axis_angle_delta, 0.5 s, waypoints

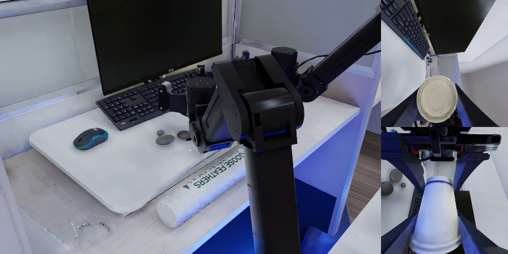R 452 -48 161, 73 69 0, 0 0 100, 65. L 455 -5 161, 69 -73 2, -2 2 100, 56. Camera -117 614 516, 62 -62 -49, -71 -70 0

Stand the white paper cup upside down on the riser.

right position: 0.0 0.0 0.0; rotation: 0.38 -0.92 0.13 0.2; gripper: 8.8
left position: -0.1 -0.1 -0.1; rotation: 0.69 0.31 0.65 0.6; gripper: 5.5
